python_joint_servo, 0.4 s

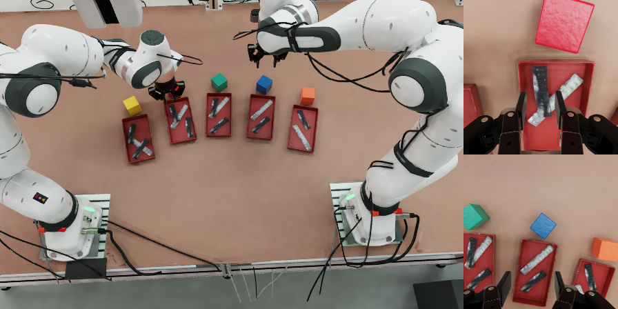R joints 21 8 15 -116 -3 124 38, 466 -184 225, 0 0 -100, -1 -100 0, 57. L joints -27 20 -10 -126 7 146 -54, 436 184 71, 1 2 -100, 18 -98 -1, 35. Camera -308 -25 1214, 40 -2 -92, -5 -100 0
right.servo_j([0.375, 0.139, 0.260, -2.032, -0.051, 2.165, 0.664])
right.gripper.move(0.057)
left.servo_j([-0.474, 0.352, -0.176, -2.207, 0.127, 2.540, -0.939])
left.gripper.move(0.035)

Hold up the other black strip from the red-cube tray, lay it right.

right.gripper.move(0.058)
left.servo_j([-0.515, 0.344, -0.172, -2.240, 0.124, 2.551, -1.085])
